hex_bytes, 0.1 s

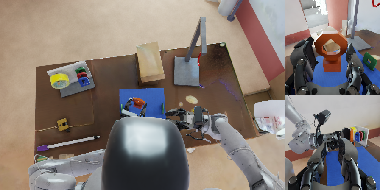R 116 906 248, -96 -24 12, 10 9 99, 24. L -7 957 328, 31 -9 95, 95 8 -31, 60. Camera 1224, 1 93 35, 100 -1 0

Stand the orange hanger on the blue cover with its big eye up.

800800800800800800CB67B48167F981E8067FDD5E
